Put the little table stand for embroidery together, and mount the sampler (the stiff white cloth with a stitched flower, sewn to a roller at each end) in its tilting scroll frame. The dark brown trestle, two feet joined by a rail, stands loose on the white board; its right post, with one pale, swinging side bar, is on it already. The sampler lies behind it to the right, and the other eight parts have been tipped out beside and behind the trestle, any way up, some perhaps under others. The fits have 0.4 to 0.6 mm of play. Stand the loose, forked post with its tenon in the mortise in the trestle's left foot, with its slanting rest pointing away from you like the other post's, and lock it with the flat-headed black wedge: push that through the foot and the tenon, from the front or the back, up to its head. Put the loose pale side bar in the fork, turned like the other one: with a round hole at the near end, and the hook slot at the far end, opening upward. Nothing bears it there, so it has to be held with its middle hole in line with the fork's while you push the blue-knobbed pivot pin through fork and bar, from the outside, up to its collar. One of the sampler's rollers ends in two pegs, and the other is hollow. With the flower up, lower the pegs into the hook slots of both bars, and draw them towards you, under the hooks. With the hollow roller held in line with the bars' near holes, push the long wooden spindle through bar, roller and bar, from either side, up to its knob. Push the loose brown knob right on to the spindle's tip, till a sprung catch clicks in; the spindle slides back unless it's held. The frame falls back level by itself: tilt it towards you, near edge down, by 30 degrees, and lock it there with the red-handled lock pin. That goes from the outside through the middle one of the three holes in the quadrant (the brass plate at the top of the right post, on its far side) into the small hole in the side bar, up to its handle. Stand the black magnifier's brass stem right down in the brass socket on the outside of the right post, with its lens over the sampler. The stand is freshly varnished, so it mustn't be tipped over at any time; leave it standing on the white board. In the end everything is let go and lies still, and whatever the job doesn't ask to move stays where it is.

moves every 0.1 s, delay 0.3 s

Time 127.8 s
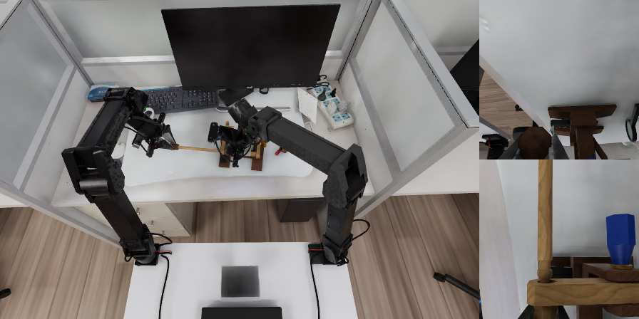C560 R487683368450586513514493599016 L442684370549587493515500599020

L501498500
L501498500
L501498500
hold
hold
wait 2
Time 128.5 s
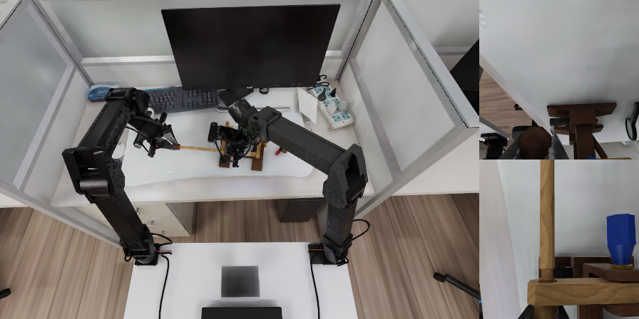C560 R487683368450586513514493599016 L443684370550586493515500599020

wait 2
L502501499
L504501499
L505501499
L505502499
L505502499
L505501499
L506501499
L507501499
